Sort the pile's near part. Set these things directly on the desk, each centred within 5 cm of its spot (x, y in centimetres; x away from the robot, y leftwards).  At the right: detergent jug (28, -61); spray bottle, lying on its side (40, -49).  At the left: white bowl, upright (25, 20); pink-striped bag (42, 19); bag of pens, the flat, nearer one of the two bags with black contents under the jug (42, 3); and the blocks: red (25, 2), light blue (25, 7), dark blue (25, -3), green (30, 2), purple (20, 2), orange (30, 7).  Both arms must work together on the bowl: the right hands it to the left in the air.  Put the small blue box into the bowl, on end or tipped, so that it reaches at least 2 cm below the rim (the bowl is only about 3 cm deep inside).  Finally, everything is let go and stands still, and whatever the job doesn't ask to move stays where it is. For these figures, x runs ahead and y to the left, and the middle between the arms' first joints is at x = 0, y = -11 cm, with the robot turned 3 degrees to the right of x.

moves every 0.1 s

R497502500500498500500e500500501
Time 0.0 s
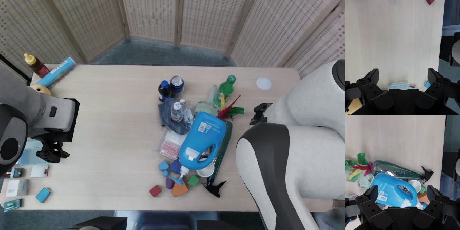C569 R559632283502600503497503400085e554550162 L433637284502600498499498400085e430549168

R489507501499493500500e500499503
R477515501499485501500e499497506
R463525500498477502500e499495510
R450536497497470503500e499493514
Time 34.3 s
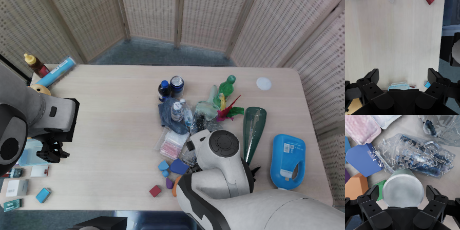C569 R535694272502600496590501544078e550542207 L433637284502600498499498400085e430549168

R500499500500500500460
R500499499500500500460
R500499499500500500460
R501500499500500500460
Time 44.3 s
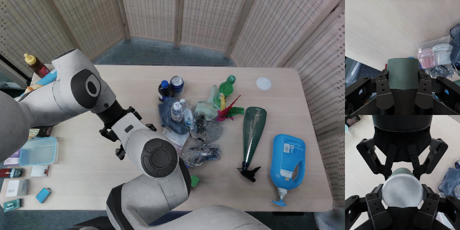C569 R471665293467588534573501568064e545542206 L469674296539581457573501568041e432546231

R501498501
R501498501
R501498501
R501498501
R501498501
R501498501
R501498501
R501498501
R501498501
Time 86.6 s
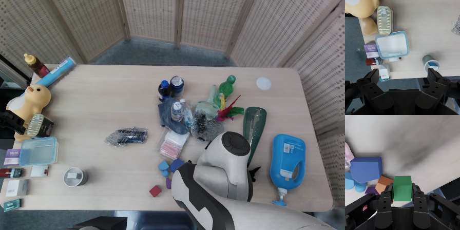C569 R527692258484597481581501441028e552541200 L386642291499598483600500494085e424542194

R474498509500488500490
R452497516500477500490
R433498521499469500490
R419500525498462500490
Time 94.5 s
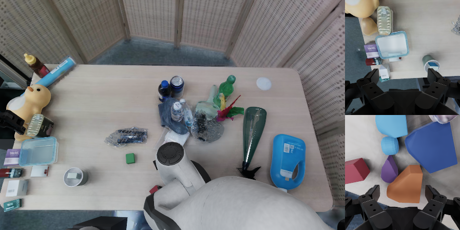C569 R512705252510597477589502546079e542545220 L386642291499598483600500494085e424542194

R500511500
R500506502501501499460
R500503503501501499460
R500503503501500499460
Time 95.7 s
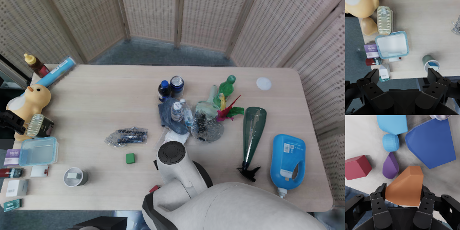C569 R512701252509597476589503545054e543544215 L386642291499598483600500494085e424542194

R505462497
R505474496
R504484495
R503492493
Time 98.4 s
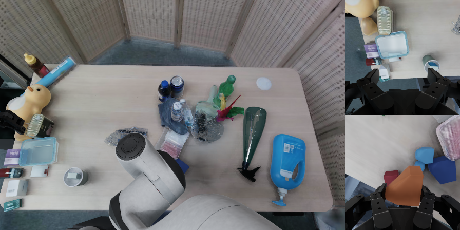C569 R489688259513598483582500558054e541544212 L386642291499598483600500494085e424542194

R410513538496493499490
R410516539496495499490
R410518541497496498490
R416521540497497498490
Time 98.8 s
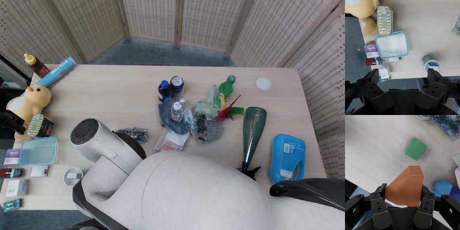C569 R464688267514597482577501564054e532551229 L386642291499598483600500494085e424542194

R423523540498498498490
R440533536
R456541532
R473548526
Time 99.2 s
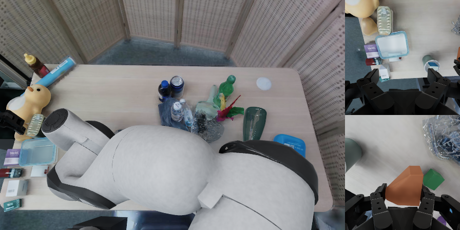C569 R446693273514597481576502565054e523561241 L386642291499598483600500494085e424542194

R485550522
R492545519
R494540517
R494529517
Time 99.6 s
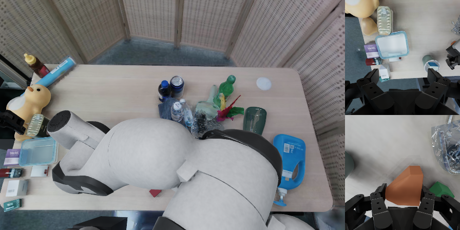C569 R445703274516596478576502565054e518568247 L386642291499598483600500494085e424542194

R494520516
R495514516503500500519
R495511516503500500519
R496511515503500500519
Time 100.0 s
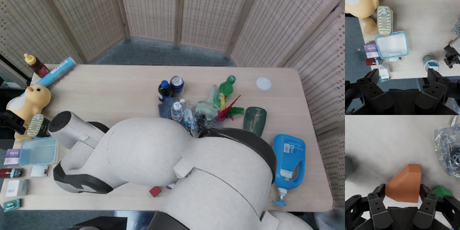C569 R444705274515596478576502565064e518570248 L386642291499598483600500494085e424542194

R497511515503500500513
R502509511503500500505
R506507509
R506507509
R506507509
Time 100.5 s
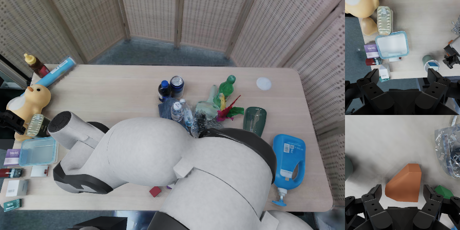C569 R444705274516596478576502565073e518570248 L386642291499598483600500494085e424542194

R505506509
R505506510
R505505509
R504505509
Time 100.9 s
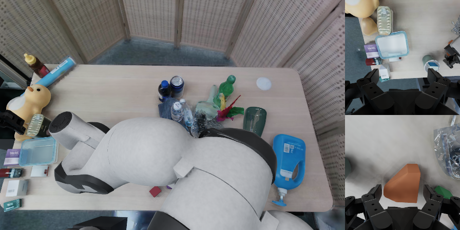C569 R445705274516596479576502565073e518570248 L386642291499598483600500494085e424542194

R504504508
R503504508
R503504508
R503504508
R503504508
R503504508
R503504507
R502503504
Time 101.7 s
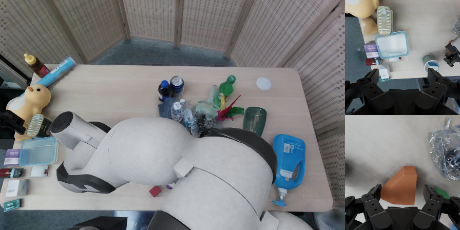C569 R446706276516597481576501565073e518570248 L386642291499598483600500494085e424542194

R501502502
hold
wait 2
R499487501
R499473503
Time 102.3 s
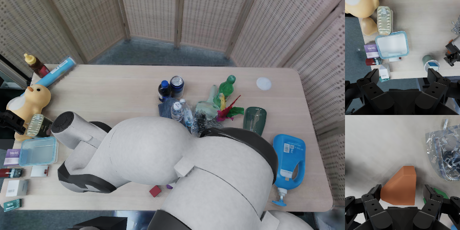C569 R446705277515597481576500565073e518569247 L386642291499598483600500494085e424542194

R503460504
R508451504499499500500
R528456499498496500500
R547466493497493500500
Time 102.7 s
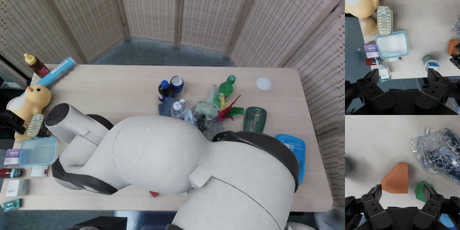C569 R448695280515598484575499566073e523563244 L386642291499598483600500494085e424542194

R571478487497491500500
R586486483497490500500
R593489482498490501500
R595490481499490502500
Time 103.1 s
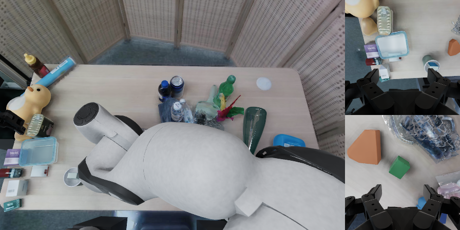C569 R471692279518597484570499572073e533554236 L386642291499598483600500494085e424542194

R594491481499490502500
R593491481500490502500
R586492482500491502500
R580493484500492502500
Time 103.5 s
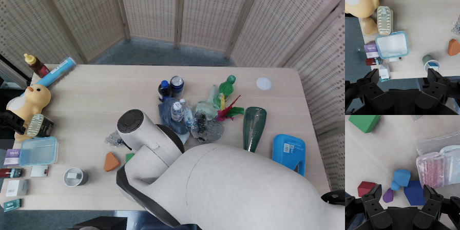C569 R499692276519597485563500578073e541547224 L386642291499598483600500494085e424542194

R563494487500494502500
R547495490500495502500
R526495493500496503500
R511496495500497503500
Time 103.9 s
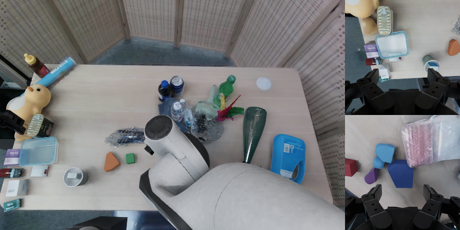C569 R513691274519597486560499580073e545544216 L386642291499598483600500494085e424542194

R502496497500498502500
R499497497
R499498498
R498498498
R498498497
R498498498
R498498498
R498498498
R498498498
R498498497
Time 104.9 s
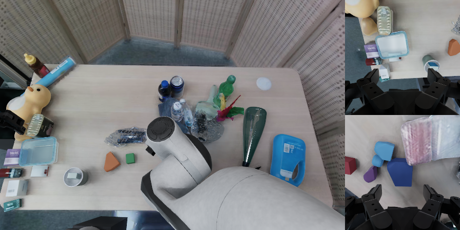C569 R514691273519597487559499581073e545543215 L386642291499598483600500494085e424542194

R498498497
R499499498
R499499498
R499499498
R499499498
R500509497
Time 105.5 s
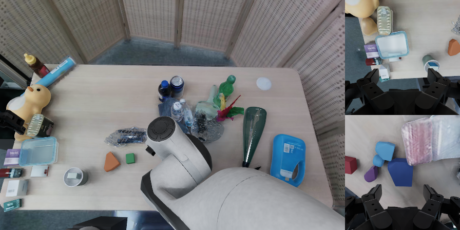C569 R514691273518597487559500581073e545543215 L386642291499598483600500494085e424542194

R500520497
R502530496
R504539497
R505539498
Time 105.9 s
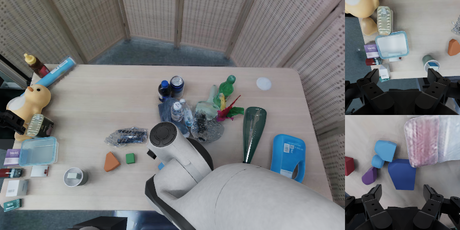C569 R514696272518598488558499582073e545544219 L386642291499598483600500494085e424542194

R504536499
R502531500
R501527501
R500519502
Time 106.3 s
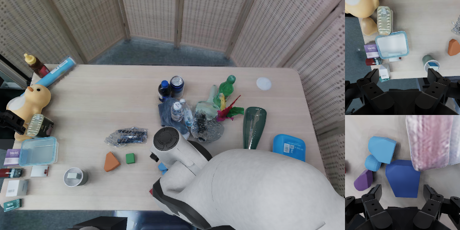C569 R516704270518598487558501582073e544547227 L386642291499598483600500494085e424542194

R499513504
R498509505499501500460
R497506506500501500460
R497506506500501500460
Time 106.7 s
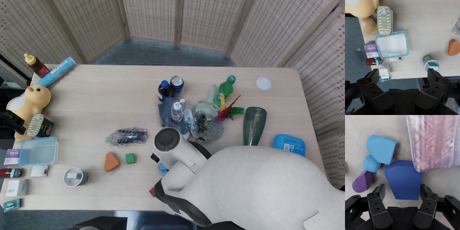C569 R516705270517598487558501582056e544548229 L386642291499598483600500494085e424542194

R498506506500501500460
R498506505500501499460
R498506505500501499460
R504499498499501499463
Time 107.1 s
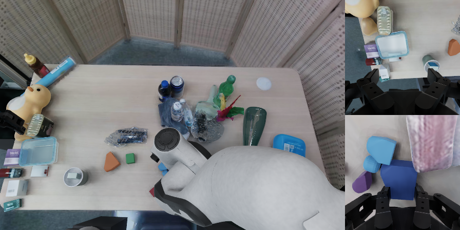C569 R516705270517598487558501582037e544547228 L386642291499598483600500494085e424542194

R509492492499501499463
R510478490499501499463
R510464490
R509459493
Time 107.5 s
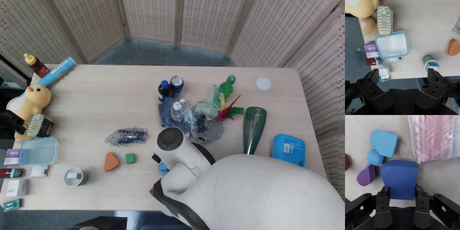C569 R517701268516598485559503581037e545546223 L386642291499598483600500494085e424542194

R507459496
R507471497
R505483496
R504493495
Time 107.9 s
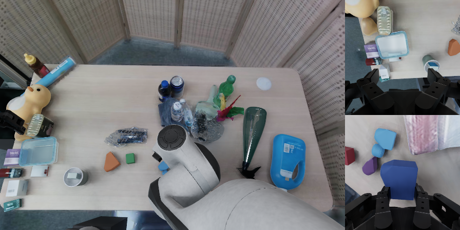C569 R518692269517598488559500581037e546543211 L386642291499598483600500494085e424542194

R502498494
R501500495
R500500496
R500499496
R500499496
R500499496
R500499496
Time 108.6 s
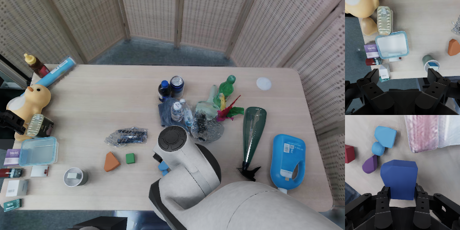C569 R519692268517598487559500581037e546542210 L386642291499598483600500494085e424542194

R499499497
R499499498
hold
hold
hold
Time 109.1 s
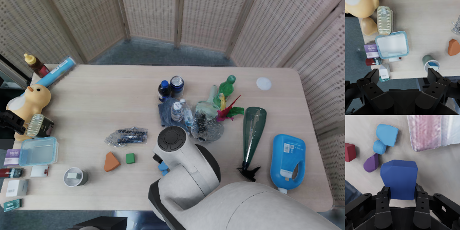C569 R519693267518597486559501581037e546542210 L386642291499598483600500494085e424542194

hold
R499498501
R499499502
hold
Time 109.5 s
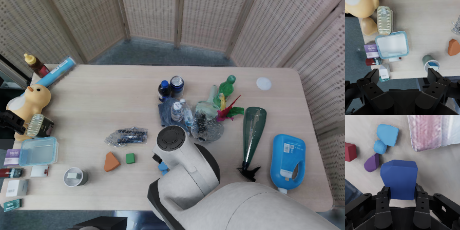C569 R519692267518597486559501581037e546542210 L386642291499598483600500494085e424542194

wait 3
R486498499500497500490
R472496497500494500490
R448495494500490500490
R429495491500487500490
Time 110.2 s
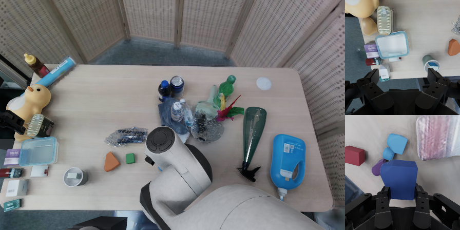C569 R511690267519598488552500585037e545543210 L386642291499598483600500494085e424542194

R416501489500489500490
R411507489499493500490
R427521493499496500490
R443534498498498499490
